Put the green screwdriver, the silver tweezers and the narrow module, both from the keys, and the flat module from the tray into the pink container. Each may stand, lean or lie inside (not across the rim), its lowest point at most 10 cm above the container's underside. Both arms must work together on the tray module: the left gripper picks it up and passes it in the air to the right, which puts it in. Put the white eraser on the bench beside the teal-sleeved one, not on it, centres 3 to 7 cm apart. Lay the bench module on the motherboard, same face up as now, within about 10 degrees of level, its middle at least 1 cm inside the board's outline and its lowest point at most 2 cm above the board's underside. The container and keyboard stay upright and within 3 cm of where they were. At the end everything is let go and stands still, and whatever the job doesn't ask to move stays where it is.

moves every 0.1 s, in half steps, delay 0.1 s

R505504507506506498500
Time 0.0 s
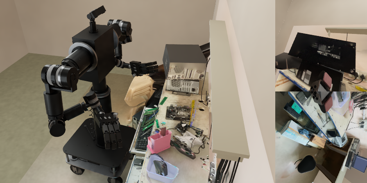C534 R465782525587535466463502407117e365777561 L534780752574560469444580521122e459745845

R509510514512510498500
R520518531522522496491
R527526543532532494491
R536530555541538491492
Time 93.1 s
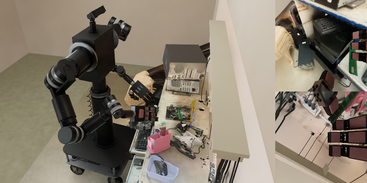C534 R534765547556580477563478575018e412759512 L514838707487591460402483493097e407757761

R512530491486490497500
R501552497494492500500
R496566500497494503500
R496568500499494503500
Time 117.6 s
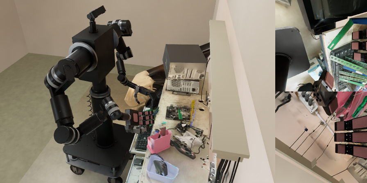C534 R525774552558577474554488584043e406758507 L516840690485502401418443512097e462774807

hold
hold
hold
hold
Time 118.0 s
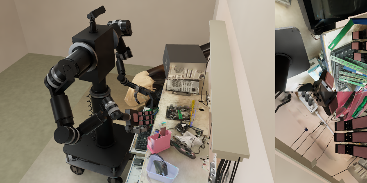C534 R525774552558577474554488584043e406758507 L516840690485502401418443512097e461774806

hold
L504504499
L506506498496498500500
L507510497491498499500
L509516495491498499500e486510469
L507514495e474508469
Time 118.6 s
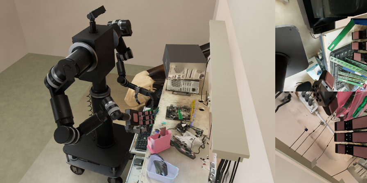C534 R525774552558577474554488584043e406758507 L517841689486498401418444513097e463774804

L502514499497500499500
L502510499
L500510500e477502485
L500506500e468502484
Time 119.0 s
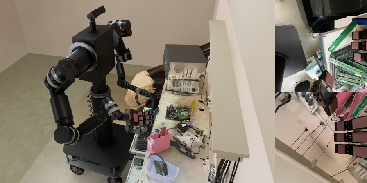C534 R525774552558577474554488584043e406758507 L518844689486494401418445515097e460776800

L499506503
hold
hold
hold
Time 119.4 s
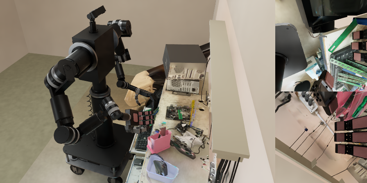C534 R525774552558577474554488584043e406758507 L518845689486494401418445515097e456776798

hold
L498502501
L497502503502498499500
L493502505502496499500
L491500505500496500500e467498491
L492500501498492501500e459498481
L493502498501486502500
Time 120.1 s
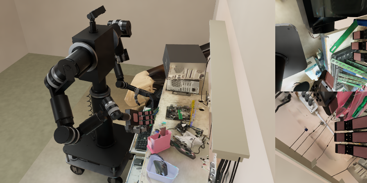C534 R525774552558577474554488584043e406758507 L517845690489495401417445512097e452776796

L492500496501486502500
L492500495498486501500
L493502494500490500500
L494500496500494500500
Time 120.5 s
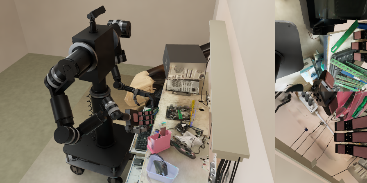C534 R525774552558577474554488584043e406758507 L515845689500495400417445503097e445776791

hold
hold
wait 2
L497500499501496502500
L495500498501492502500
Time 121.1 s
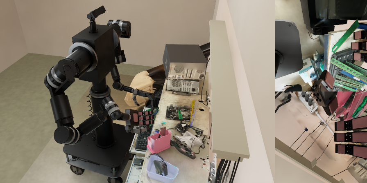C534 R525774552558577474554488584043e406758507 L515845689502495400417445501097e443776789

L488498496501488502500
L483498496501486504500
L481498494501488504500
L479498495501488504500
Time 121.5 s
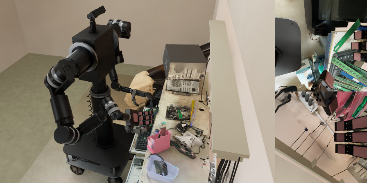C534 R525774552558577474554488584043e406758507 L512845688511496401418443493097e438775786

L480498497500490504500
L482500496501494504500
L486500497501496504500
L489500500
